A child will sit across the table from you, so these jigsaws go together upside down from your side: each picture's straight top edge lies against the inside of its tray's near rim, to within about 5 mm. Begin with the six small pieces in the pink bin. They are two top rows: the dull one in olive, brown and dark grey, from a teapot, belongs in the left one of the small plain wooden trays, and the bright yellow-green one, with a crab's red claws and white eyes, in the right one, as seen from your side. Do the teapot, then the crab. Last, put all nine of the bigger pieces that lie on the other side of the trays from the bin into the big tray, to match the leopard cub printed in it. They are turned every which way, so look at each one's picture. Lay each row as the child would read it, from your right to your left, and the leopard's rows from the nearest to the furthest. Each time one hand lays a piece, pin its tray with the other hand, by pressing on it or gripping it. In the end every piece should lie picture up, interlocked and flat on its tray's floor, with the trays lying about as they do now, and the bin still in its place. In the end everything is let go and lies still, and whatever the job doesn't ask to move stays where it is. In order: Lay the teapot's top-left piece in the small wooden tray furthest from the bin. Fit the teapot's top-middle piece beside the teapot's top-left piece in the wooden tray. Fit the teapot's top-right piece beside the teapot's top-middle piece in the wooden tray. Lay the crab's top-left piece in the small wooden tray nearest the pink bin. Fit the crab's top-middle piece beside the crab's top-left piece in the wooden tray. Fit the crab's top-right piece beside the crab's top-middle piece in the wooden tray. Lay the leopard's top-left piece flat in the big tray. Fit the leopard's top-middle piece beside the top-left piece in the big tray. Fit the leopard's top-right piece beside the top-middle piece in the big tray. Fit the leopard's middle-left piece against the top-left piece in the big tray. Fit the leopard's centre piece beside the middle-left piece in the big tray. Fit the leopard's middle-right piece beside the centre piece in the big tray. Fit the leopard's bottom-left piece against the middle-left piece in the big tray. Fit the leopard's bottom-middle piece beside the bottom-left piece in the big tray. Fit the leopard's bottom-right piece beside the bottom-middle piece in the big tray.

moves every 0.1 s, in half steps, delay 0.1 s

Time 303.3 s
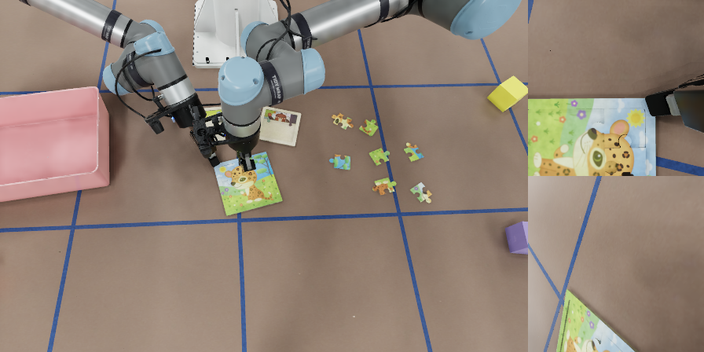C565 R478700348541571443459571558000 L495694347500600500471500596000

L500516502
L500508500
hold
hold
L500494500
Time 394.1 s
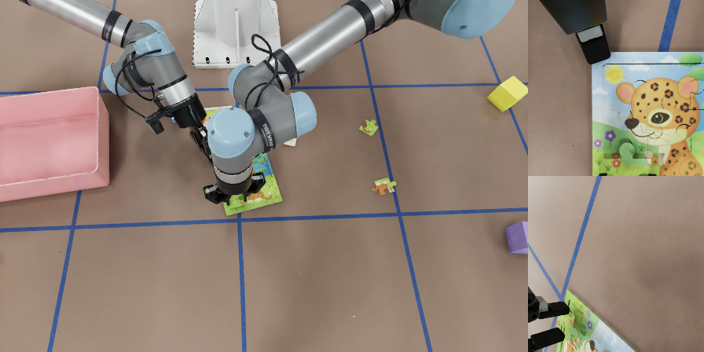C565 R478700348541571443459571558000 L491698324500600500596500529038

hold
L500504500
L500514500
L500520500
L500518500
L498514502
L498508502
L498504502
hold
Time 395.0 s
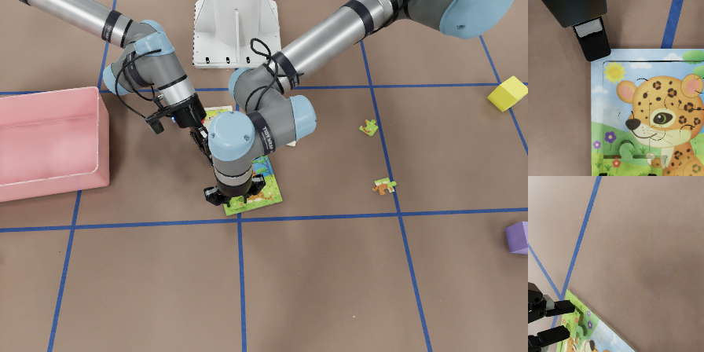C565 R478700348541571443459571558000 L491700324500600500596500529038

hold
hold
hold
L502500500
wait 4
L504502500
L504502500
hold
hold
hold
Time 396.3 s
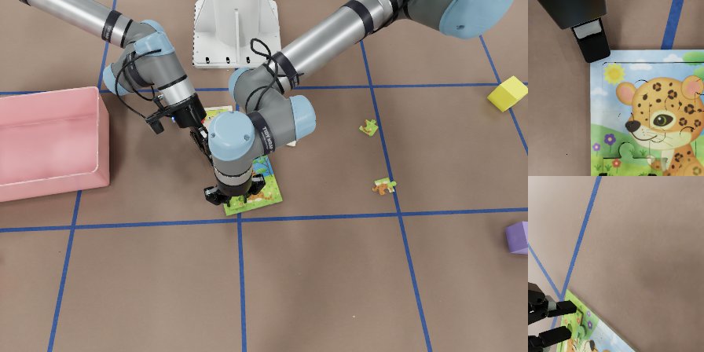C565 R478700348541571443459571558000 L491701324500600500596500529038

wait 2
L500500500500500500514
L500500500500500500513
L500500500500500500513
L500500500500500500513
L500500500500500500512
